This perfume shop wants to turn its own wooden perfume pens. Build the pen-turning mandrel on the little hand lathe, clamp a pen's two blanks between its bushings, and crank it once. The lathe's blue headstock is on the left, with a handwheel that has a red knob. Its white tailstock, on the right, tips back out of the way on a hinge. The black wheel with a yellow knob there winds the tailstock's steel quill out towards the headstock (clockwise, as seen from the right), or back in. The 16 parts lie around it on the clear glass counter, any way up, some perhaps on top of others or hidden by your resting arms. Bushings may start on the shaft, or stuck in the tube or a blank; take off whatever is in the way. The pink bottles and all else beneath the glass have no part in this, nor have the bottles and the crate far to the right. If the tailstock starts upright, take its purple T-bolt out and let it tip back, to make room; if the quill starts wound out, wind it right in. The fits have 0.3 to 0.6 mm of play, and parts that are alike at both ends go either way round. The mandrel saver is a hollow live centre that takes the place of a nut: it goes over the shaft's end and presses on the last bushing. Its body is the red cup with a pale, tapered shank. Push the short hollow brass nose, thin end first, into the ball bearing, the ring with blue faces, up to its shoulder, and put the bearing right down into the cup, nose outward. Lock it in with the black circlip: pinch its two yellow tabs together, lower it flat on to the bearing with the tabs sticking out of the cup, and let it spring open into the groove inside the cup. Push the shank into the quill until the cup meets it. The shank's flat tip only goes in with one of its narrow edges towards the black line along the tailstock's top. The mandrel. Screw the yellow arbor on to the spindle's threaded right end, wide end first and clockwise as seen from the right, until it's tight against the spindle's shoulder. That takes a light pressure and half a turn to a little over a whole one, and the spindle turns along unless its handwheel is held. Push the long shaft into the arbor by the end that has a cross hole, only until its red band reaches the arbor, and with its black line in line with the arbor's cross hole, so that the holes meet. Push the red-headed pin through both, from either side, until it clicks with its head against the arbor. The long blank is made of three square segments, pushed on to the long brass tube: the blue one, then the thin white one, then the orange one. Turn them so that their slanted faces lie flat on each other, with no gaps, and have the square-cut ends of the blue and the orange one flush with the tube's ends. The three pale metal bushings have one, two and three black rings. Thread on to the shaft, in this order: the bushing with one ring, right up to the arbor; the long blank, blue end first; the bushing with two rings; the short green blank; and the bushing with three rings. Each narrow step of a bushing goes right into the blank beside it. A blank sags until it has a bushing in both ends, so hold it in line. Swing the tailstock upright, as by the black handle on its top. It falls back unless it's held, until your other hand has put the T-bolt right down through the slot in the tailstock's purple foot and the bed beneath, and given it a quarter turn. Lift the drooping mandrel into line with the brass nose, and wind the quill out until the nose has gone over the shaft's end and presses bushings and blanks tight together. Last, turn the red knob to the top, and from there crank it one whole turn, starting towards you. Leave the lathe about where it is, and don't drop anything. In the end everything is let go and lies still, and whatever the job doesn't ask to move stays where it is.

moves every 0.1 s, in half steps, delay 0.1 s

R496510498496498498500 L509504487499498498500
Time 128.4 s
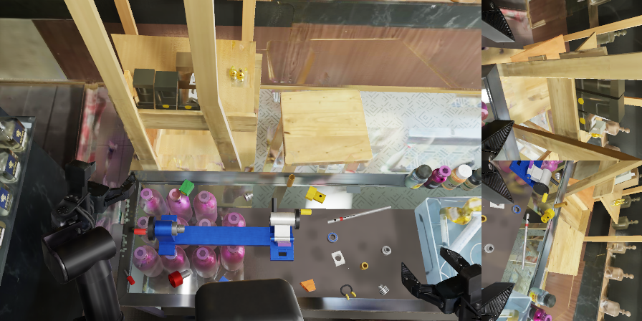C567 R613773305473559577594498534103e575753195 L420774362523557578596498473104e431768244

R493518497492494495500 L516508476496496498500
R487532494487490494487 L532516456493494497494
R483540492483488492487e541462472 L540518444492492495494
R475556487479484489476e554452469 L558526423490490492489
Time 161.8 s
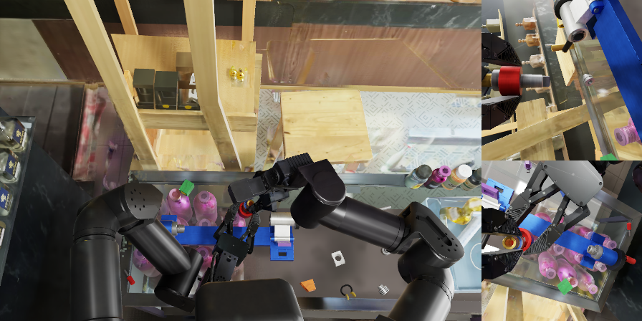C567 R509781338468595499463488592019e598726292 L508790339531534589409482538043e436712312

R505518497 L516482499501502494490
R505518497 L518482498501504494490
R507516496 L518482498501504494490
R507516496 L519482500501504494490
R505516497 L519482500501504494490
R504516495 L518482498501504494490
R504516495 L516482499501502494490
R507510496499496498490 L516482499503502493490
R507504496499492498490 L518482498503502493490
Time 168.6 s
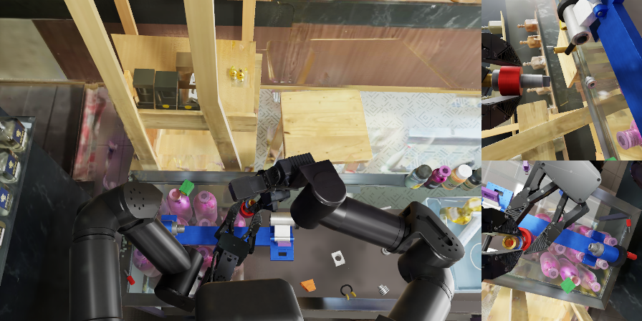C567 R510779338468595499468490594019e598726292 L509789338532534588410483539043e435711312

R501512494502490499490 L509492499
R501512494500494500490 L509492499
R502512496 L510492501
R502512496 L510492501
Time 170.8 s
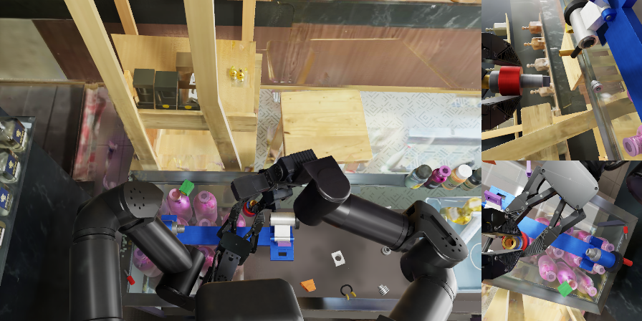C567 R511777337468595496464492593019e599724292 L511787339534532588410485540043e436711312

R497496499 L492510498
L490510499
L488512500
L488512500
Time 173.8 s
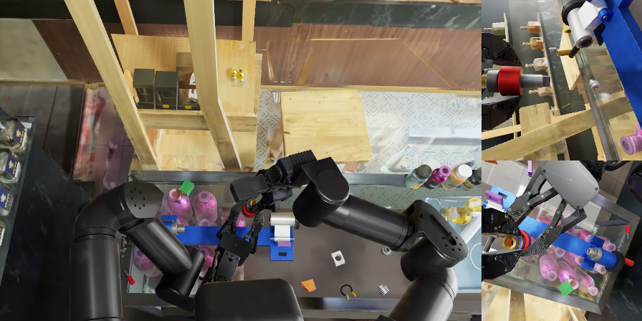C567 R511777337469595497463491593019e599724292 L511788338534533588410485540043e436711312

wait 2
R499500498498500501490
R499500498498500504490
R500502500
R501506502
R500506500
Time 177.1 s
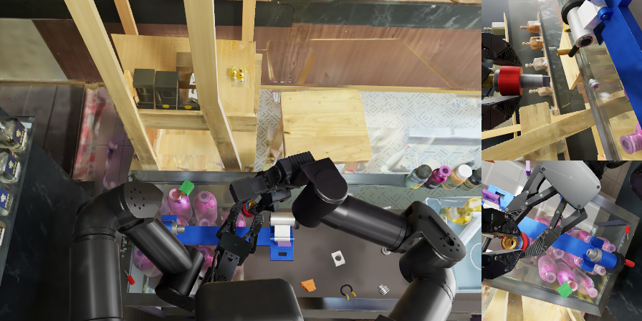C567 R510779336468595496463491593019e599725292 L510788339534532588410485540043e436711312

R496518500
R496516500
R497514499
R498508501
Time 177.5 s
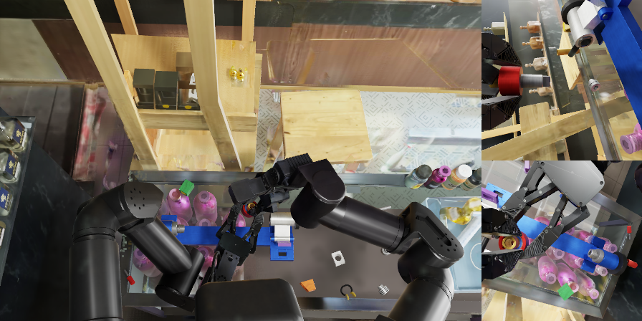C567 R509782336468595496463492593019e598726292 L510788339534533588410485540043e436711312

R498504501
hold
hold
R500500500500500500514
R500500500500500500512
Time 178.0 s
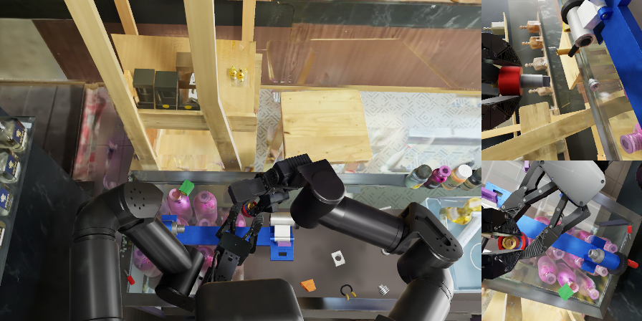C567 R509783336468595496463492593019e598726292 L510788339534533588410485540043e436711312

R500500500500500500510
hold
hold
hold
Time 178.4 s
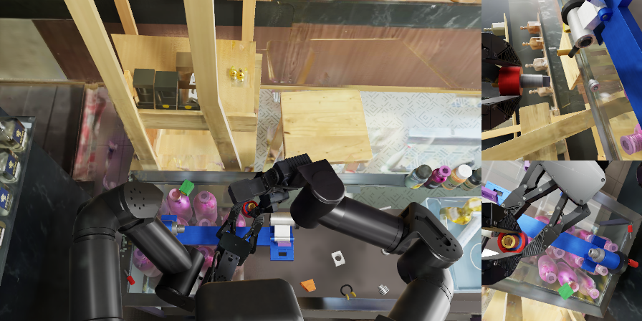C567 R509783337468595497463491593029e598726292 L510788338534532588410485540043e436711312

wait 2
R504484500
R510470501
R517458504
R519452507
R524464504501504497500
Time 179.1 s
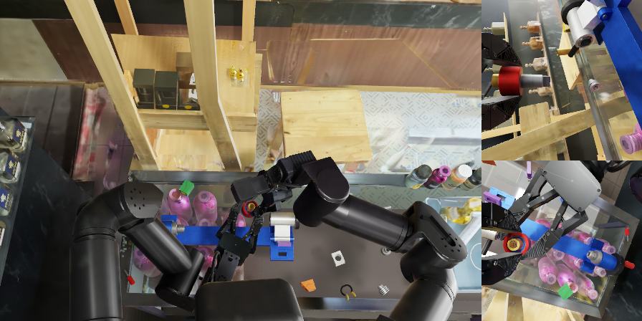C567 R511778336468595495463493593029e600724292 L510788338534533588410485540043e436711312

R527478502498506497500
R538500493493508493500
R550514490490512492500
R567528482485516488505
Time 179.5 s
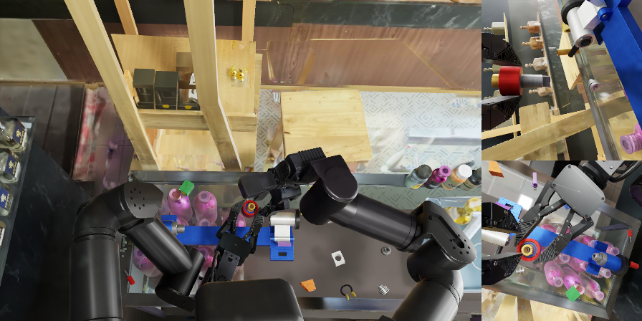C567 R518775335471596493467497594029e603722291 L510788338534533588410485540043e436711312

R578536474480520487505
R587542469479522485506
R593546467479524485500
R588546463482522486500e537482469
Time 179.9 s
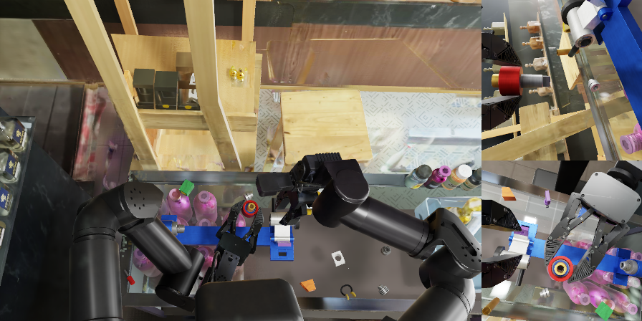C567 R533782329479596483481513597035e608721286 L510788338534533588410485540043e436711312

R583544459484522486500e538482467
R579538460493520488500
R570538458496518490500
R562536456496518490500
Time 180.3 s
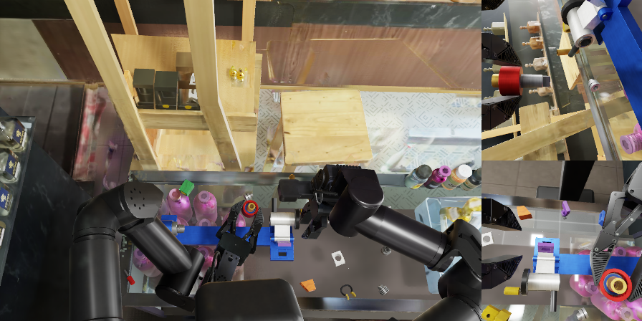C567 R549790321484596477496523597036e615718279 L510788338534533588410485540043e436711312

R554534459496522490500
R548530460500528488500
R548530460501530487500
R547530458501536487500
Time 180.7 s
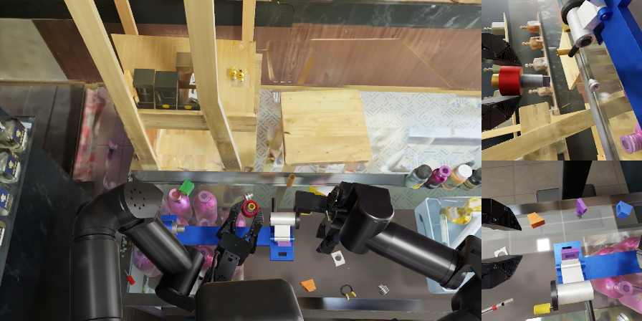C567 R560797313487597479515523596036e620719271 L510788338534533588410485540043e436711312

R549532455501542487500
R546530452504542488500
R542530450505542490500
R538530448507542493500
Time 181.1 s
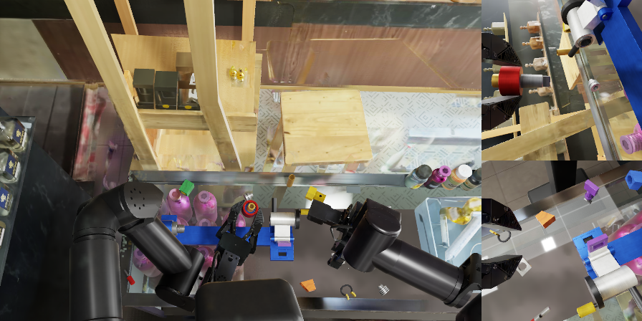C567 R569803305490598484543519588036e623721262 L510788338534533588410485540043e436711312

R547526454512546490500
R552528444519556493500e538448414
R560534427522566493500e553390396
R565536419522570493500e550328419
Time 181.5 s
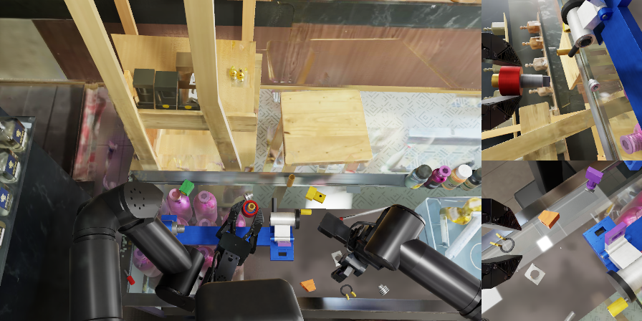C567 R573809298487599493561513578036e627716254 L510788338534533588410485540043e436711312

R564526433515558490500e533338455
R569528430510552489500e512338493
R546522445503528493500
R528524442502520496500
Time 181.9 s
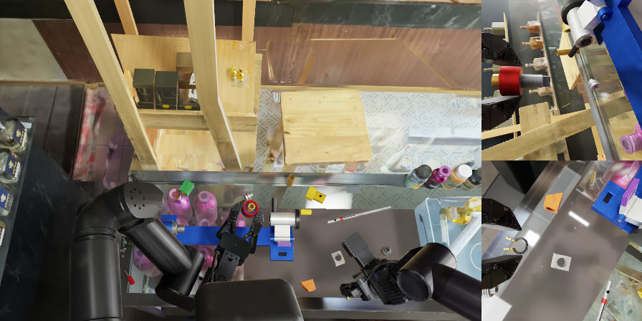C567 R582814289490599509584504554036e632691245 L510788338534533588410485540043e436711312

R526522451508526497500
R526520451503522498500
R520516461502516499500
R510508482502508499500
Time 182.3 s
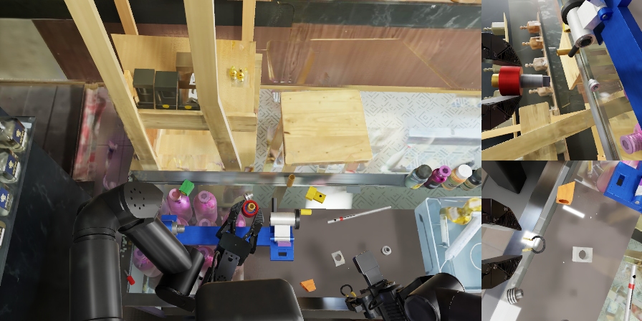C567 R586818281493599515592501540036e632683246 L510788338534533588410485540043e436711312

R505504490
hold
hold
R501510502
R500522504
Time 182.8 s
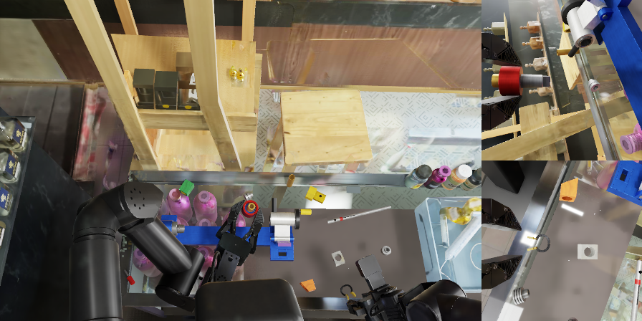C567 R587819279493599515593501538036e632683246 L510788338534533588410485540043e436711312

R498534508499498498500
R499540510
R497536511
R498530508
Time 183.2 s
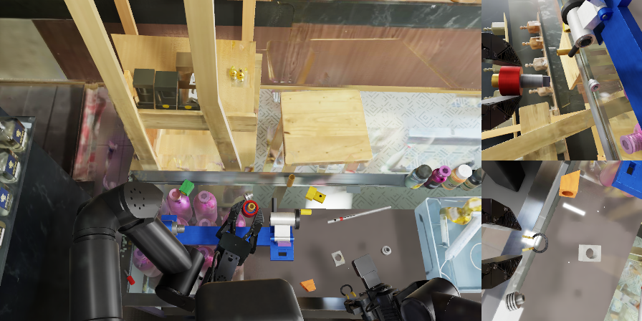C567 R586825280494599515592500538036e632692244 L510788338534533588410485540043e436711312

R499524506
R499522506
R500512504
R499504503
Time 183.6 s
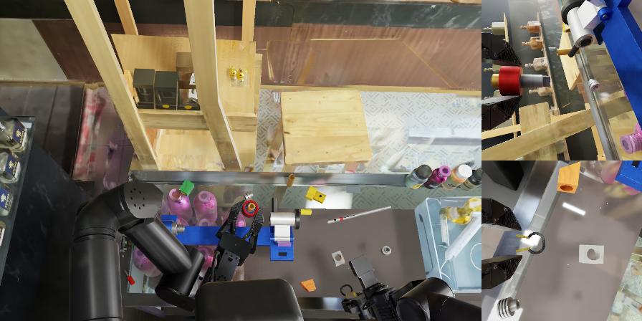C567 R586830281494599515592500538036e632698243 L510788338534533588410485540043e436711312

R502500503500498500464
R501500502500498500464
R502500503502498499473
R502500503502500499490
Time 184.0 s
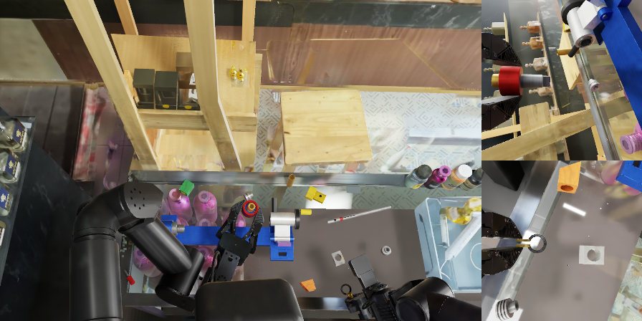C567 R586830281493599514592501539011e632698243 L510788338534533588410485540043e436711312

R501500502500500500489
R500500500500500500489
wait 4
R500484500
R500468500
R499458503
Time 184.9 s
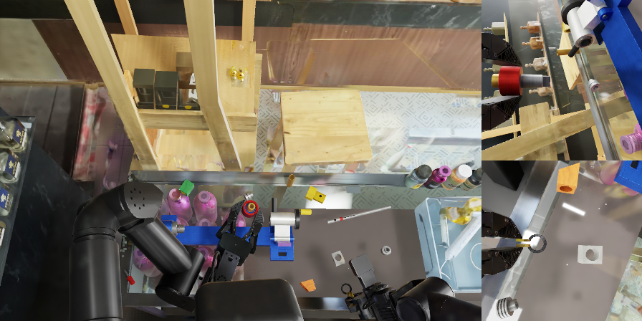C567 R586828281493599515592500539011e632697243 L510788338534533588410485540043e436711312

R499456506500496500490
R489462516500490500490
R478466526500484500490
R461466539501476502490
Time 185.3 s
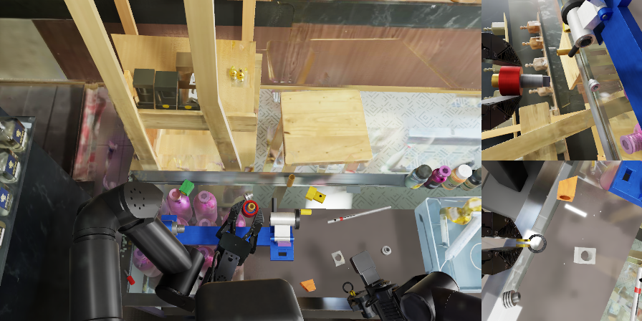C567 R586822282493599513591500542011e632690245 L510788338534533588410485540043e436711312

R451462550502470503490
R437454566503462505490
R429446575503456505490
R413436590507450507490
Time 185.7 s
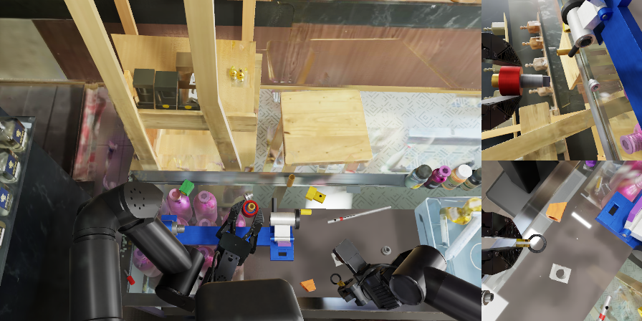C567 R576814289489599508577503564011e631701246 L510788338534533588410485540043e436711312

R405428600508446509490
R403422601508446509490
R406422595507446507490
R416420584509446506490
